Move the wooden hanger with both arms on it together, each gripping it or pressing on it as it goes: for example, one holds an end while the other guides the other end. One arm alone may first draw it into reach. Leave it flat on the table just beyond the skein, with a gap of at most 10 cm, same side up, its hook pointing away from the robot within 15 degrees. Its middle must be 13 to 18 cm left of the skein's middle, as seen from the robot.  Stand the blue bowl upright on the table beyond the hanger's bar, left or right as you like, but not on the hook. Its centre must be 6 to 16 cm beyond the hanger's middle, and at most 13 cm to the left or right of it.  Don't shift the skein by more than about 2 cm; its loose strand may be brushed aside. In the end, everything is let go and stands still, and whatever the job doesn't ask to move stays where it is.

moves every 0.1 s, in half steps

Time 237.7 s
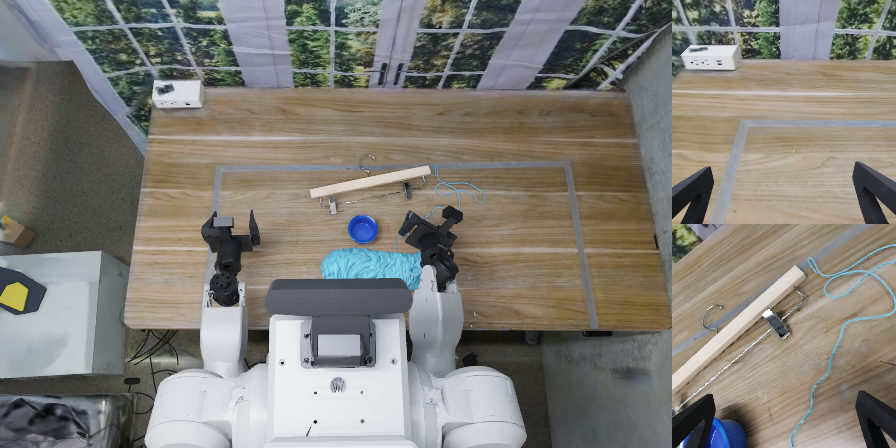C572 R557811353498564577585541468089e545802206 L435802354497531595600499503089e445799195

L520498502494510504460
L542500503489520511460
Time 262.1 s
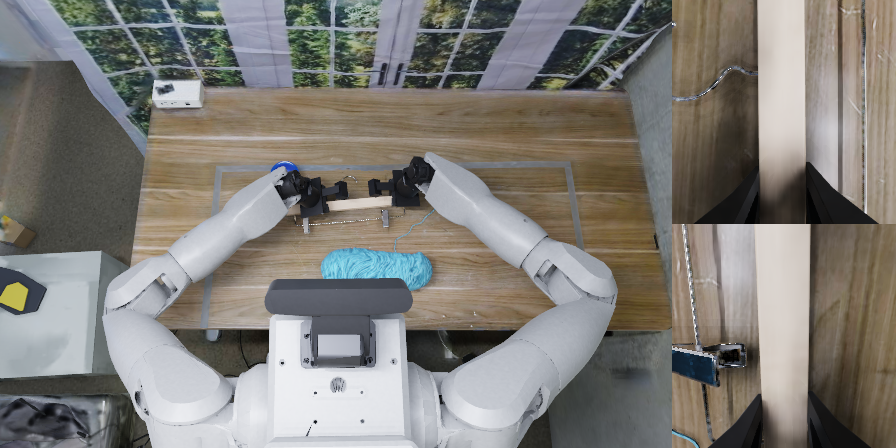C572 R539835373475597499491498600027e624758296 L492835369542590506510502400028e392777290

R417496471496504502490 L414498481498506500490
R416498475496502502490 L412500483e445482460
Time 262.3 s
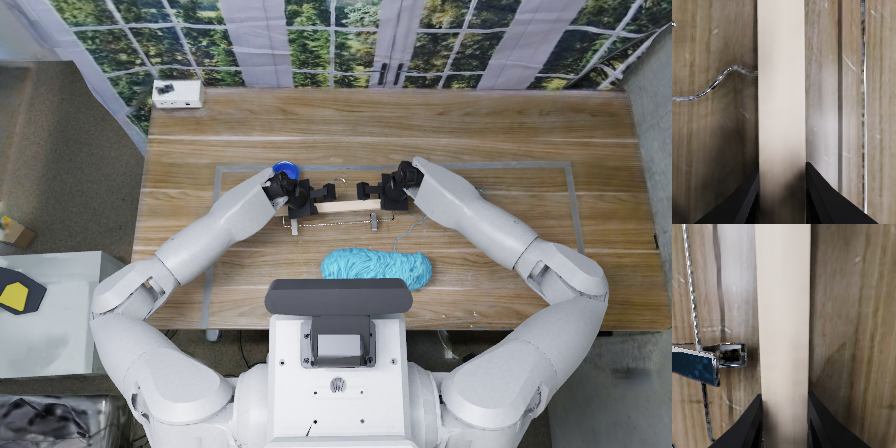C572 R531835371474597500493498600027e621760297 L484835368542590505508502400028e387775287

R424504484 L425506488
R435512487 L435514489
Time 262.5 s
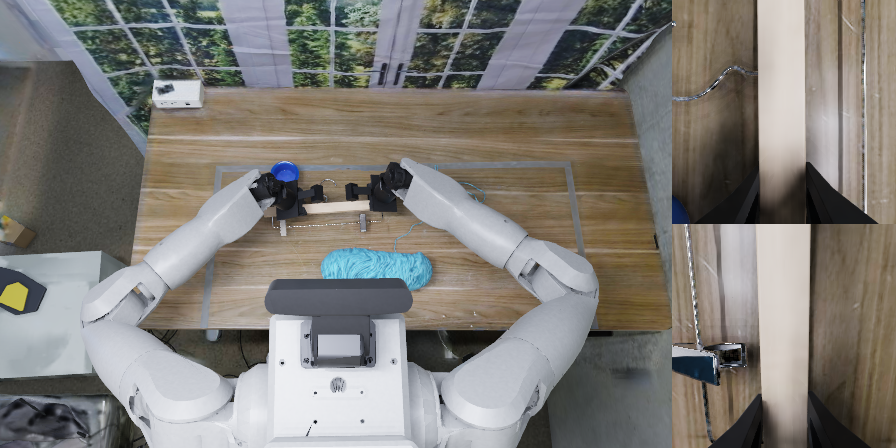C572 R524835370473596500493499600027e618763299 L477835367543590505507502400028e383774283

R457520490 L457522490
R473520494 L471524494
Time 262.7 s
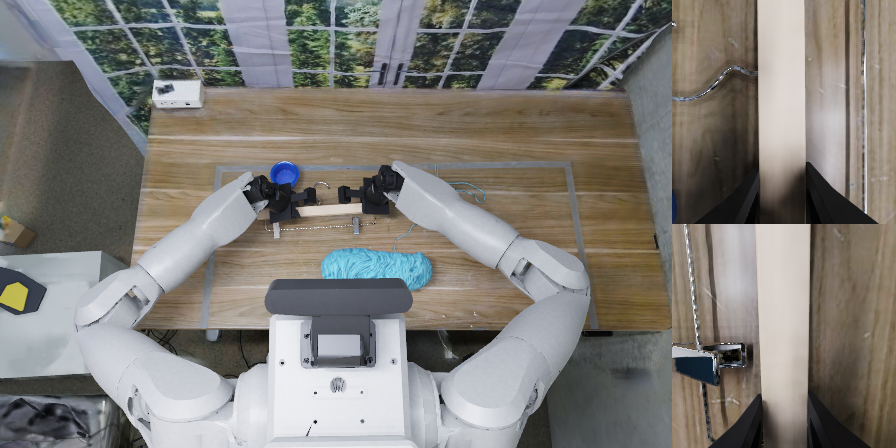C572 R520838369473596499493499600027e615765300 L473838366542591504508501400028e381773281

R488516497e484518495 L490518497
R496512498e490514495 L498512498
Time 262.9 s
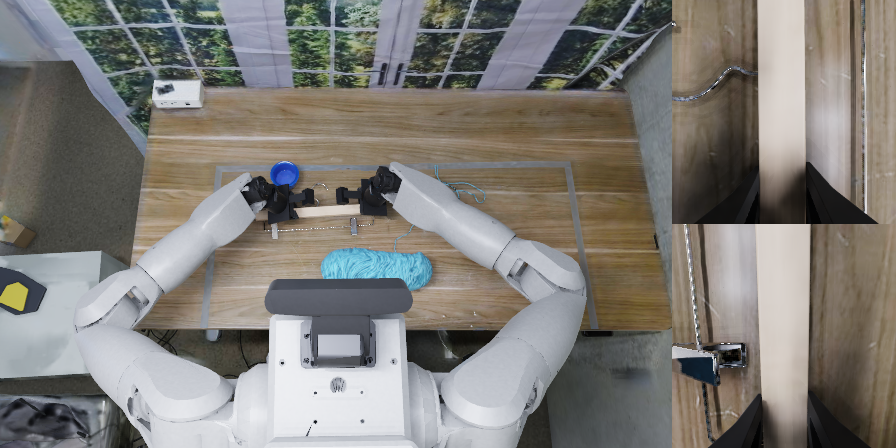C572 R519839369473596499493500600027e614766300 L472839366542591504507501400028e381773281

R500508496 L502506500
R502504500
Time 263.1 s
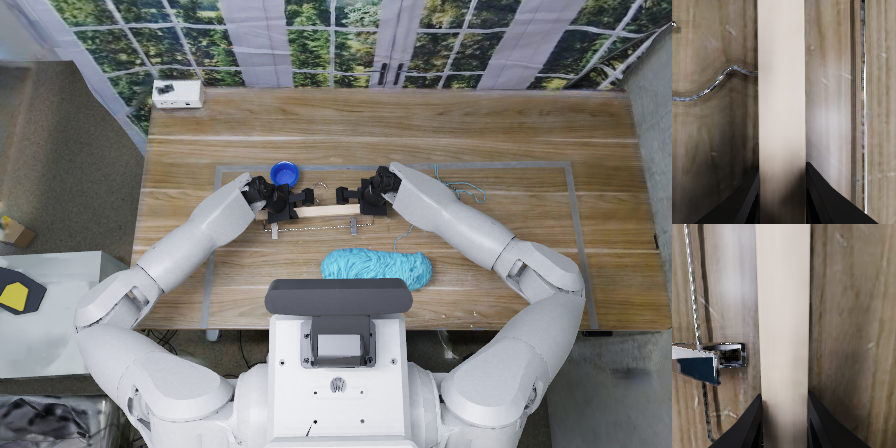C572 R519839369473596499493499600027e613767299 L472839366543590504507501400028e381774281

R502504500
R502504498
R502504498
R502504498
R502504498
R502504498
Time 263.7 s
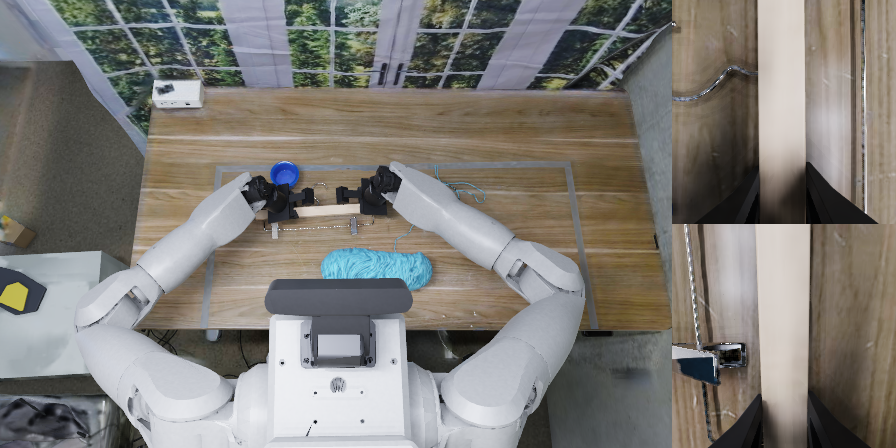C572 R519839370473596499493499600027e613767299 L472839366543590504507501400028e381774281

R502504498498502498528 L500500498500502500527
R502504498498502498528 L500500498500502500527
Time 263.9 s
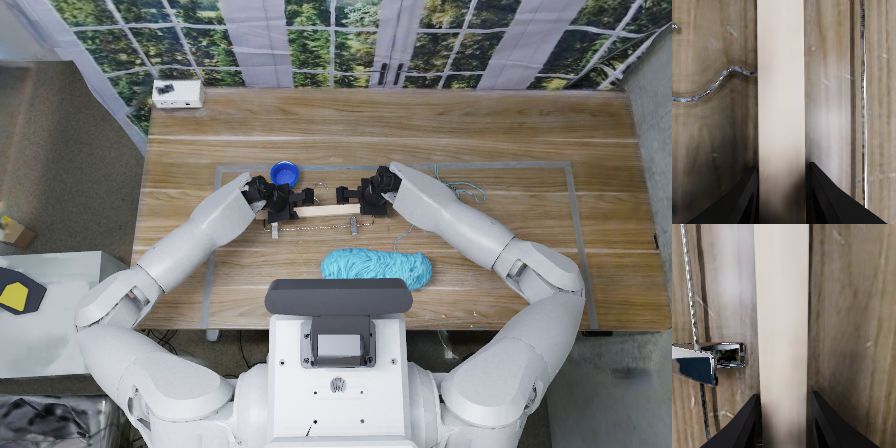C572 R520840370474596499493499600042e613767299 L472839366543590504507501400041e381774281

R500502496498500500521 L500500498500500500521
R496496498
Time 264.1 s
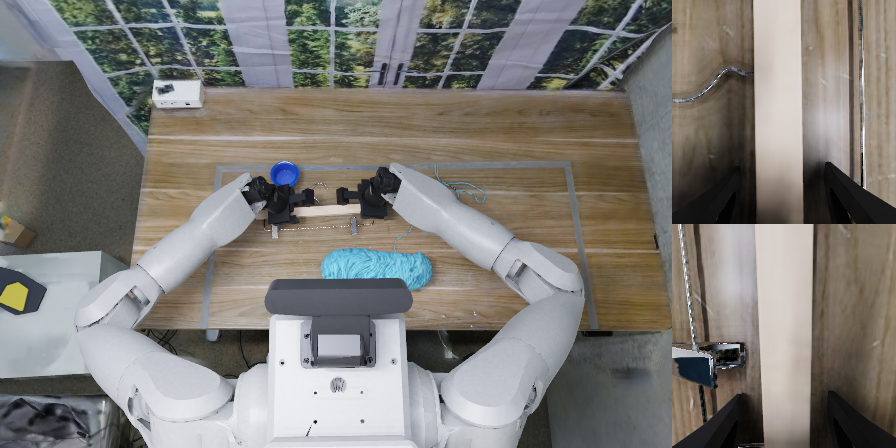C572 R520840369474597499494500600053e613767299 L472839366543590503507501400053e381774281

R498496498
R498496498
hold
R502490502 L496492500
